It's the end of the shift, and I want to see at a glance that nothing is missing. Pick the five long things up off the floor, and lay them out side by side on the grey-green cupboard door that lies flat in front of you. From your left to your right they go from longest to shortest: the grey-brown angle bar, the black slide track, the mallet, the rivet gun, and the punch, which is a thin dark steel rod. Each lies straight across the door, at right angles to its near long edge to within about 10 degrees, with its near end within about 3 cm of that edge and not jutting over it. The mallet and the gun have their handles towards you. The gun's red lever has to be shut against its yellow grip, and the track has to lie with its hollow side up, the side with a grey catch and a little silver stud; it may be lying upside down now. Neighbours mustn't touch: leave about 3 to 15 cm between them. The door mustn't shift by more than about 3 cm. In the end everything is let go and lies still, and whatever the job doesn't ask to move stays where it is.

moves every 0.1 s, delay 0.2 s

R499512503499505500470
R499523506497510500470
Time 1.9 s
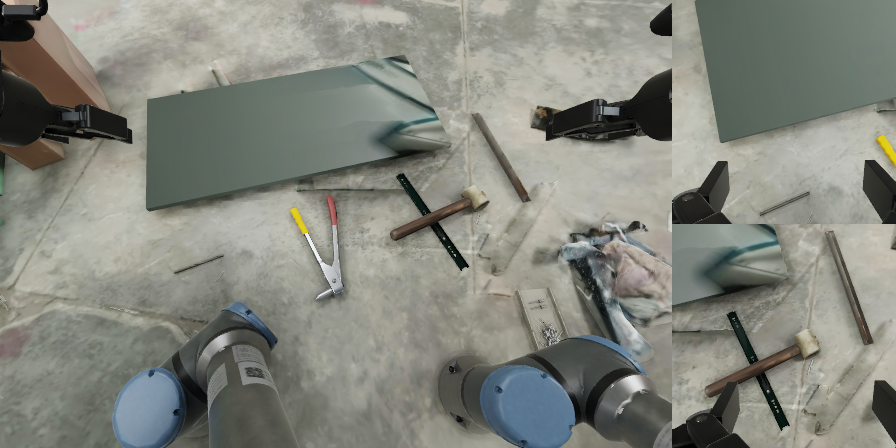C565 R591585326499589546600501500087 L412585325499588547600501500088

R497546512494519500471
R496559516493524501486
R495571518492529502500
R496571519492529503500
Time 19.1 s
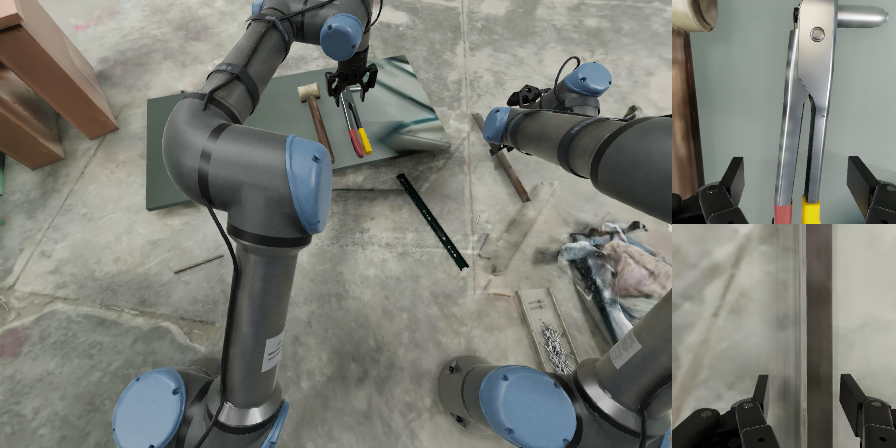C565 R628681394495598520597500524050 L511657420500600500596500527070

L452492445501520499500
L450502443500521499500
L451502444500520500500
L451504443500521500500
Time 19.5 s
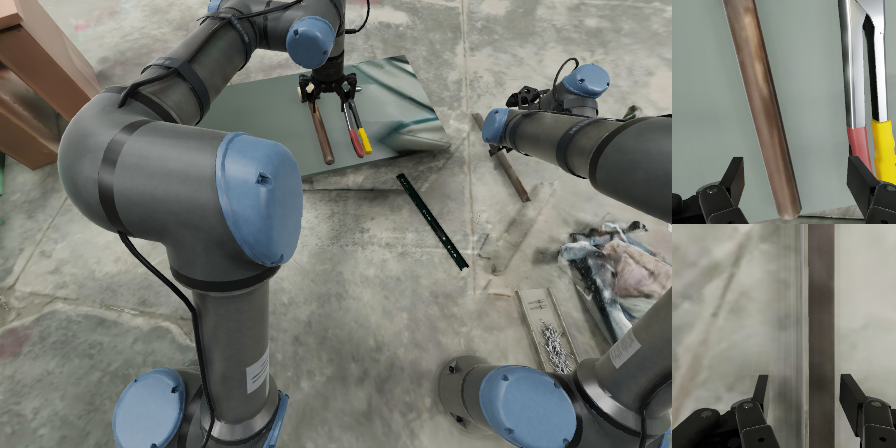C565 R628681394495598520597500524050 L494648400500600500600500502070

L450504443501520500500
L450504443500521500500
L450504444500520500500
L450504444500521500500
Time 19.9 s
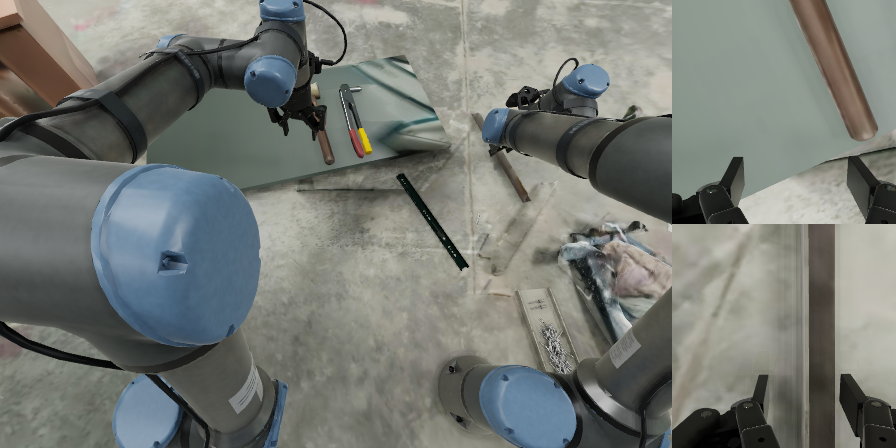C565 R628682394495598520597500524050 L478650382500600500598500479070

L450504444501520500500
L451504443500521500500
L451505443500521500500
L450505443500521500500
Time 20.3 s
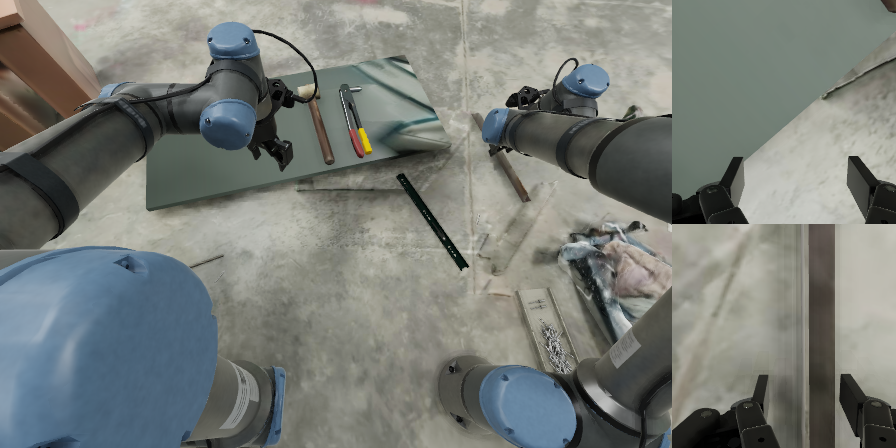C565 R628682394495598520597500524050 L457651359500600500587500451070

L451505444500520500500
L451504444500520500500
L451505443500521500500
L450505443500521500500
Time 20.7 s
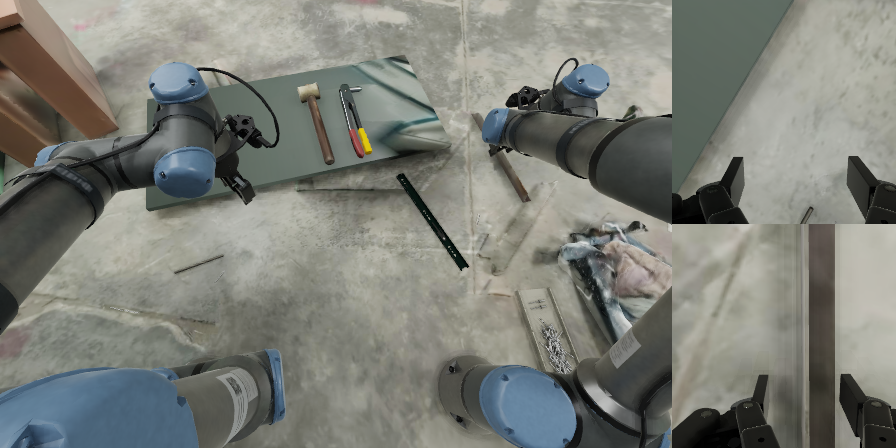C565 R628682394495598520597500524050 L439653338500600500572500430070

L451505443500521500500
L456504449500518500500
L461504455500516499500
L473504469500511499500
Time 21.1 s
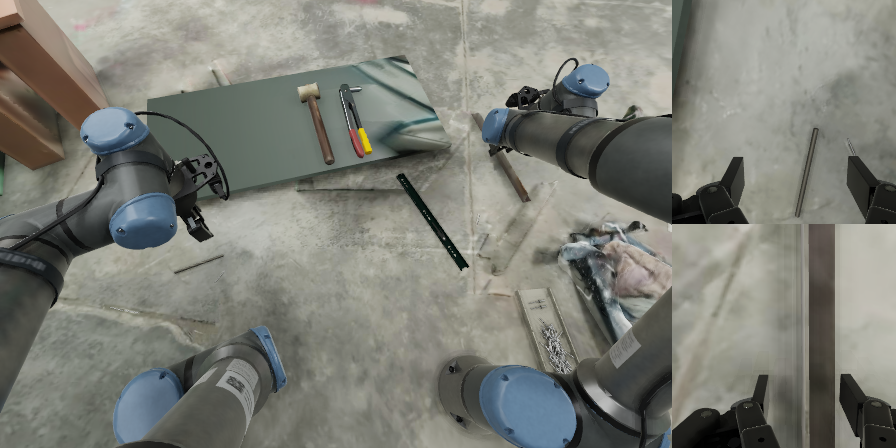C565 R628682394495598520597500524050 L421655317499600500551500414070

L481503478500508500500
L493502490500504500500
L497501495
hold
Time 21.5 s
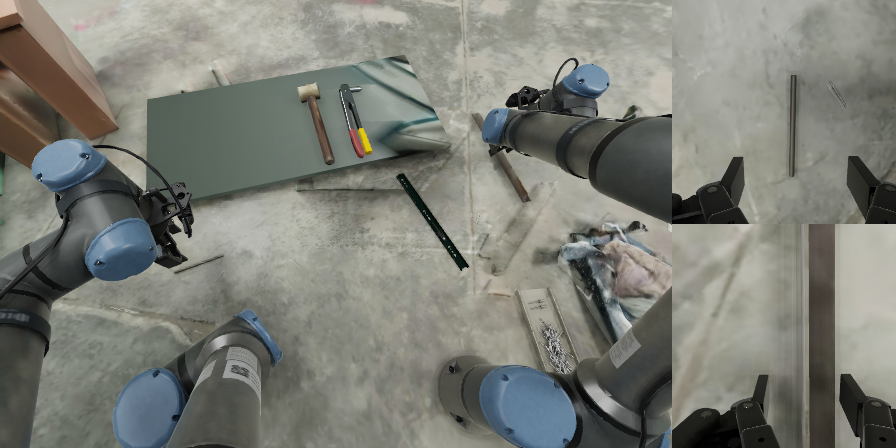C565 R628682394495598520597500524050 L411656306500600500538500408070

hold
hold
R500500500500500500460
R500500500500500500460
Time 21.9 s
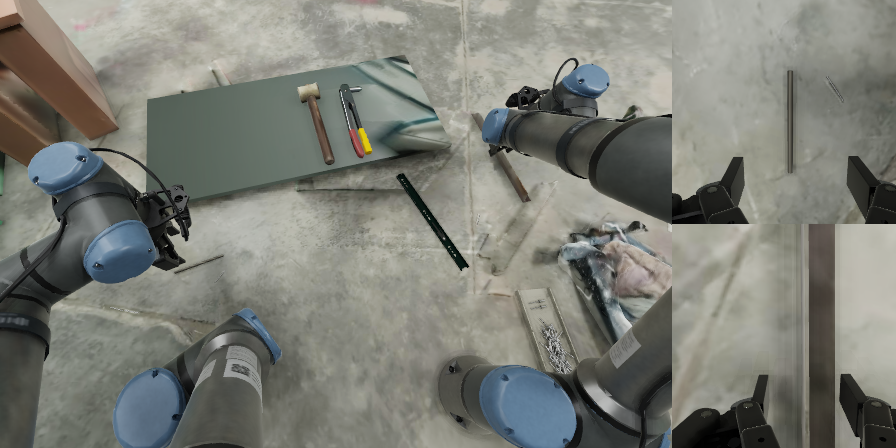C565 R628682394495598520597500524050 L411656306500600500537500407070

R500500500500500500460
R500500500500500500465
R500500500500500500480
R500500500500500500491
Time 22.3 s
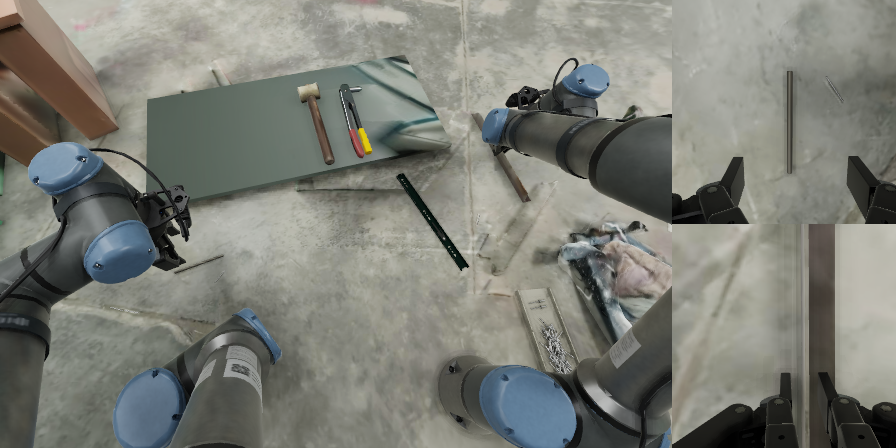C565 R628682394495598520597500524014 L411656306500600500537500407070

hold
hold
R500487500 L500500500500500500462
R500475500 L500500500500500500462
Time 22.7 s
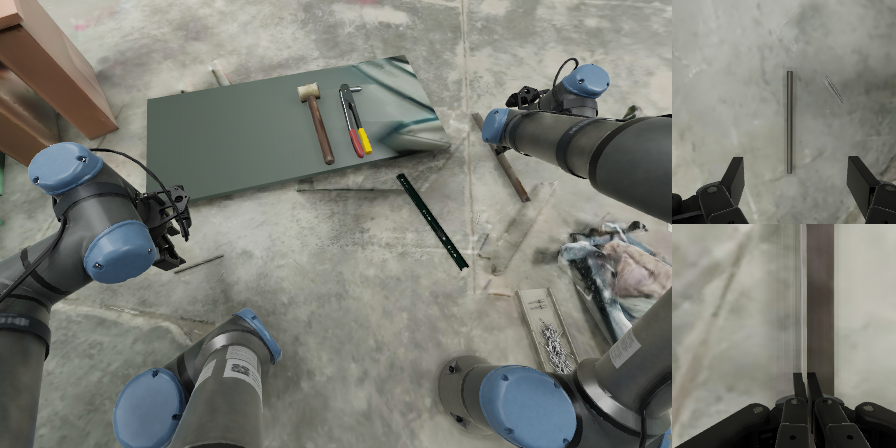C565 R628682394495598520597500524003 L411656306500600500537500407070

R493450501 L500500500500500500464
R487436503 L500500500500500500481
R469432504
R457439505
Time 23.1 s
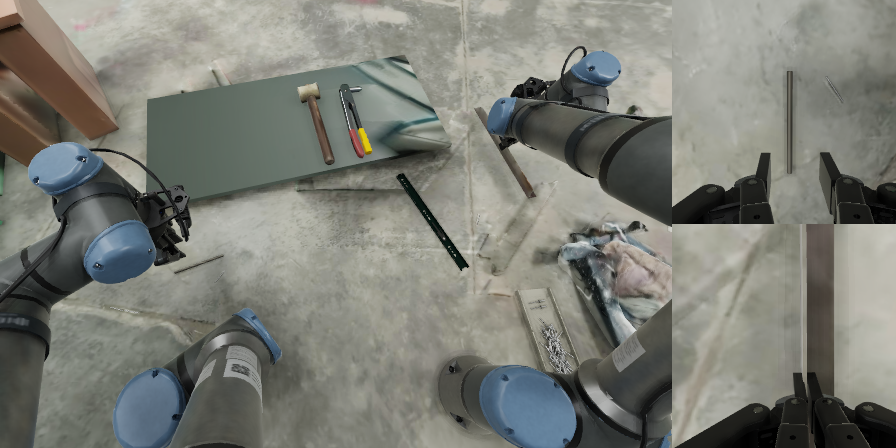C565 R627675394495598519597500524003 L411656306500600500537500407035

R439455505
R433467506
R425484506
R425492505
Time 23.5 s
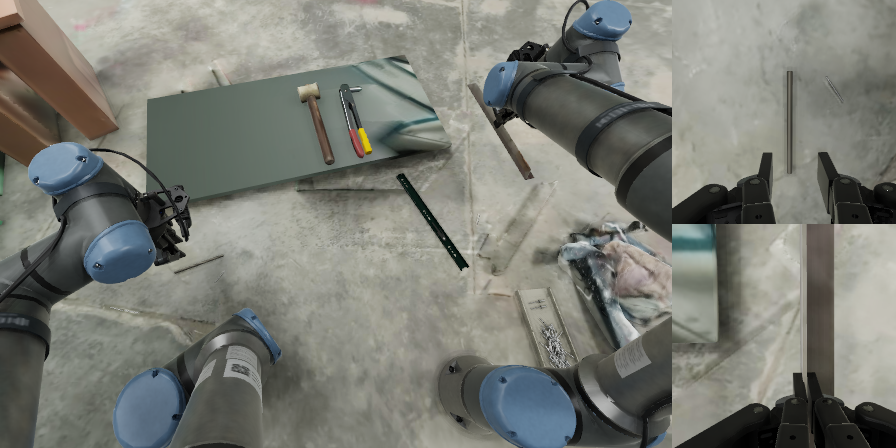C565 R609652395495598520597500524003 L411656306500600500537500407032

R424498505
R424497505
R424498506
R424498506
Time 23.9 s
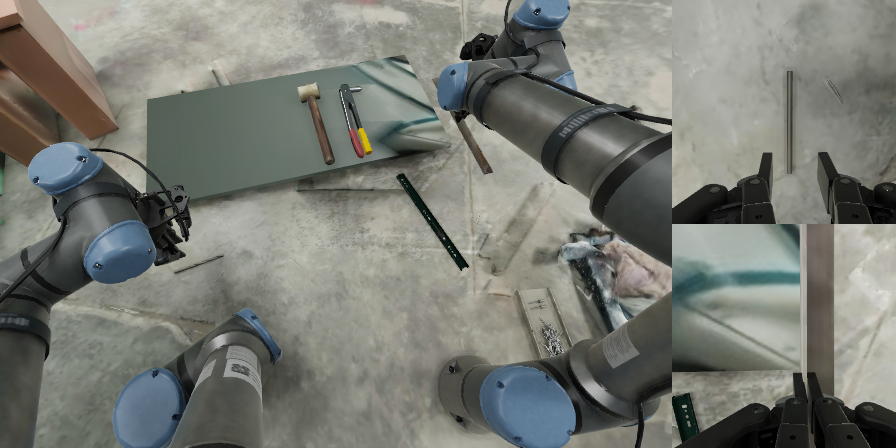C565 R581649397495598520597500524003 L411656306500600500537500407032

R424498506
R424498506
R424498506
R424498506
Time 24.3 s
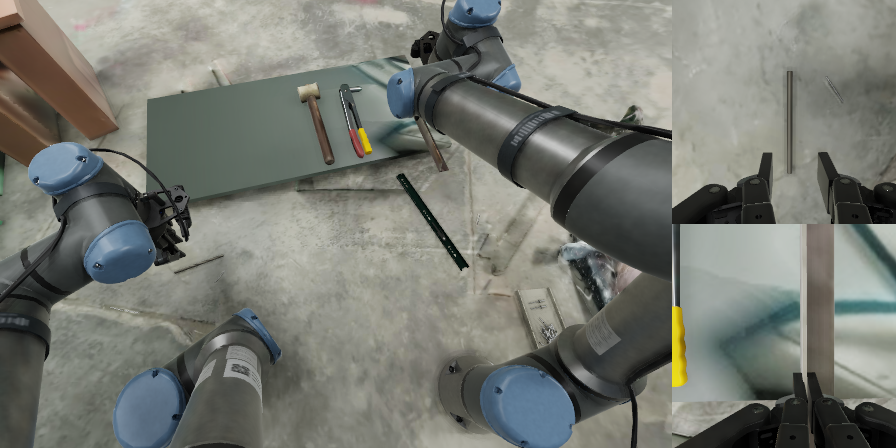C565 R553649399495598520597500524003 L411656306500600500537500407032

R423498506
R423499506
R424499506
R424499506
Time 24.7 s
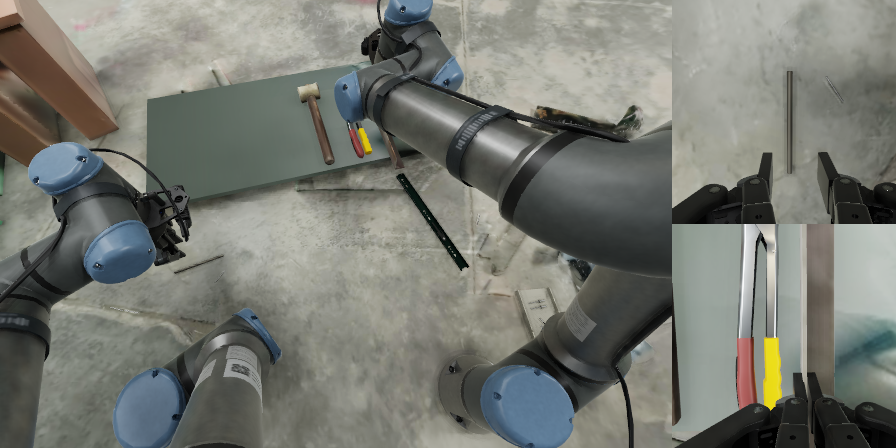C565 R525649401495598520597500524003 L411656306500600500537500407032

R424498506
R423499506
R424498506
R423499506
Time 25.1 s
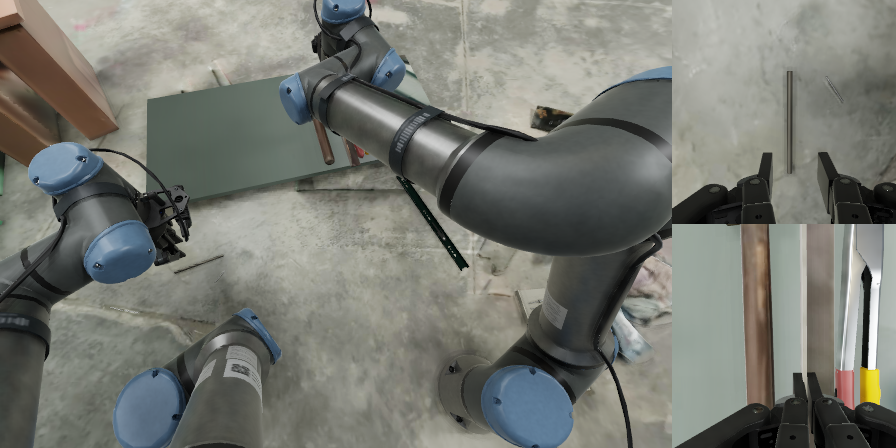C565 R500649403495598520597500524003 L411656306500600500537500407032

R424498506
R423499506
R426503506 L499510500
R427507505 L499521500
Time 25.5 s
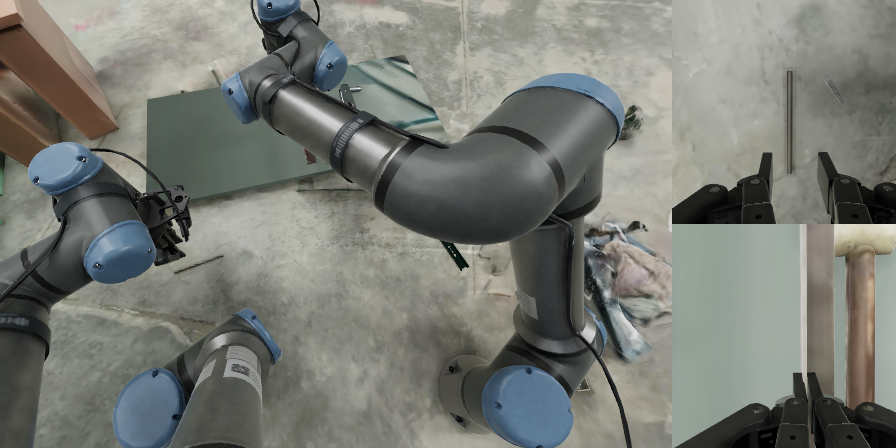C565 R472649405495598520597500524003 L411656306500600500537500407032

R442524504 L499532500
R454538503 L500536499
R477544502 L500538499
R488538502 L500538499
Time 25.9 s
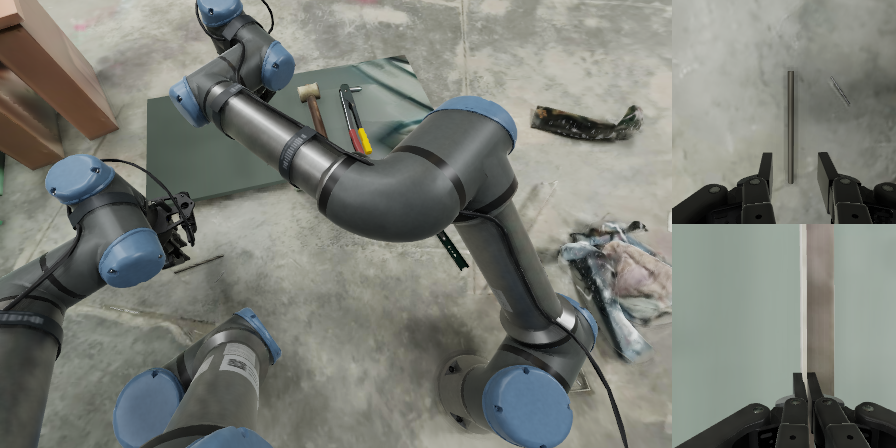C565 R444655407495598520597500524003 L410664306500600500537500407032

R499526501 L499531500
R500518501 L500525500
R500506501 L500512500
R500502501 L500505500
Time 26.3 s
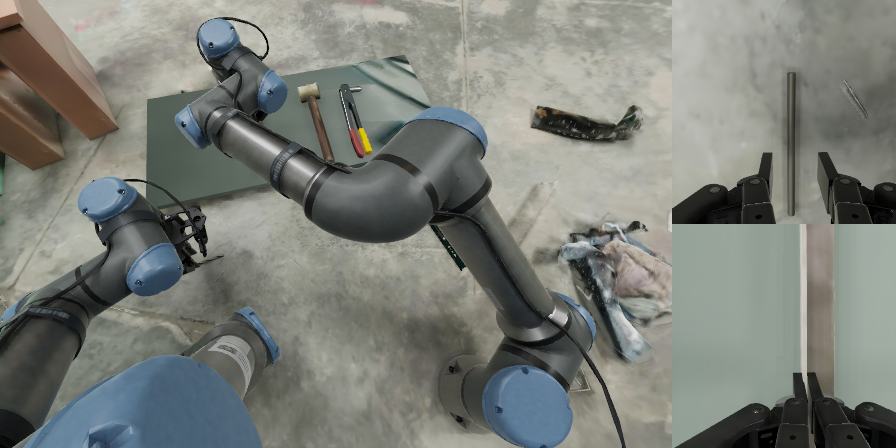C565 R440668407495598520597500524003 L410677305500600500537500407032

hold
hold
hold
R500499501500499500525 L500505501
R500499500500499500525 L500510502
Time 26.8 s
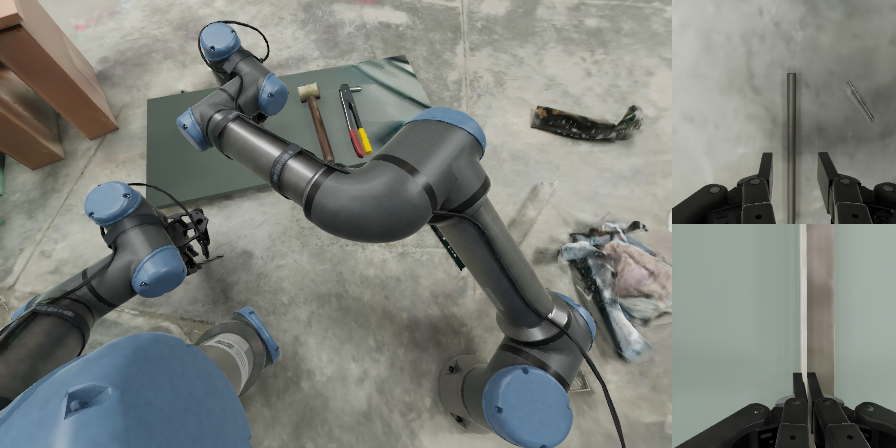C565 R440669407495598520597500524003 L410679305500600500537500407032

R500486500500499500525 L500512501
R501475499500500500514 L500509500
R510451495 L500507500
R519439490499499500500 L501507500
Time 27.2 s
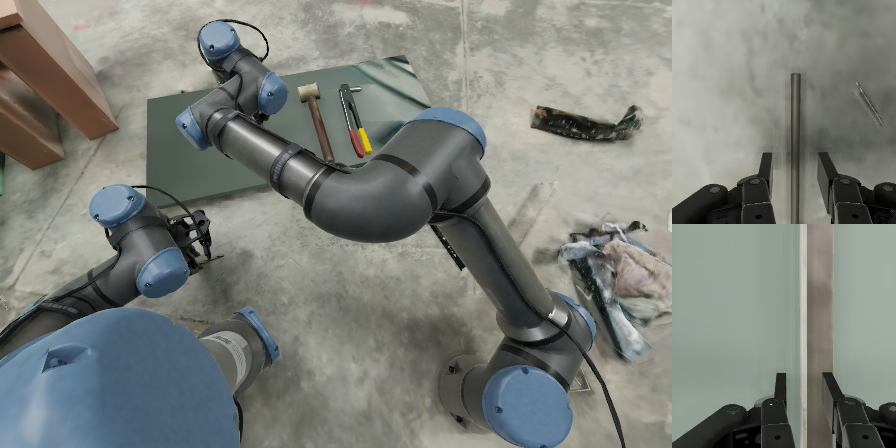C565 R440667407495598520597499525027 L410682306500600500537500407032

R540446479498498500500 L501504500
R554463471497497500500 L501502499
R566486463497497500500
R567495463497497499500
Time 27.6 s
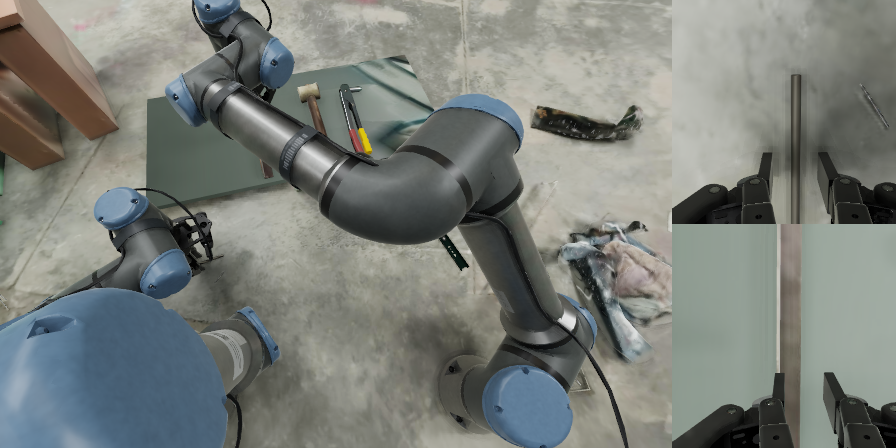C565 R449649402495598518596500527028 L410684306500600500537500407032

R569506462497497499500
R569505463497497499500
R569505463497497500500
R569505463497497499500
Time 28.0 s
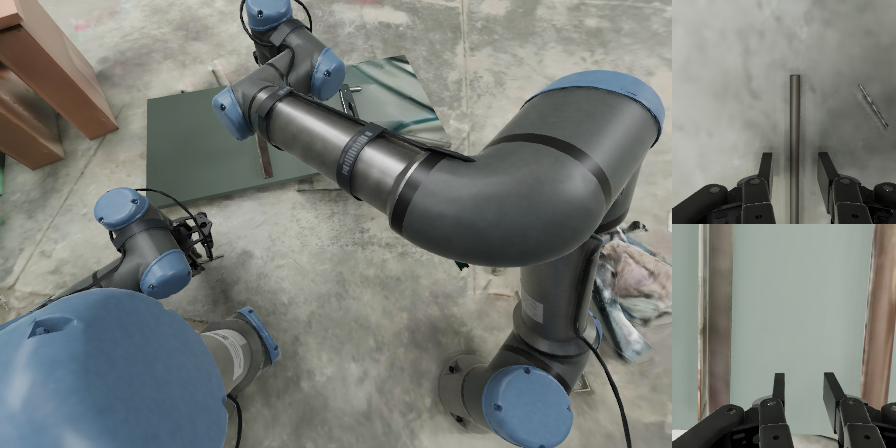C565 R473647388496599514595500530028 L410684305500600500537500407032

R569505462497497499500
R568505462497497499500
R568505462497497500500
R568506463497496499500
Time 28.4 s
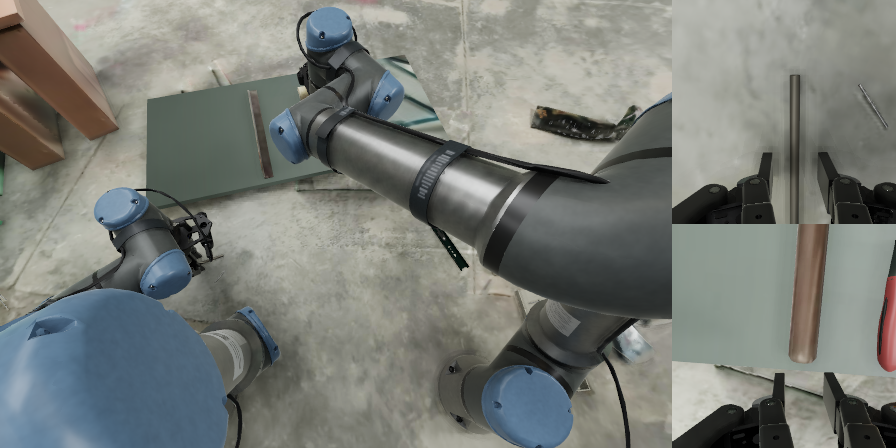C565 R499650375497599510594499534028 L410684305500600500537500407032

R569506462497496499500
R569506462497497499500
R568506462497497499500
R568506462497497499500
